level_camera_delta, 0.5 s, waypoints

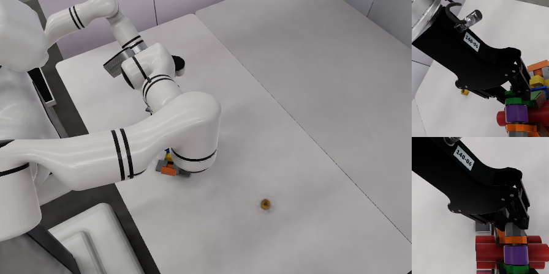R -93 772 568, 6 96 28, 97 1 -24, 27. L -81 772 632, 54 66 -52, -69 70 18, 22. Camera 935, 0 82 57, 100 0 0

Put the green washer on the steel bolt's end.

R501500502500501501488 L501500501500500500487
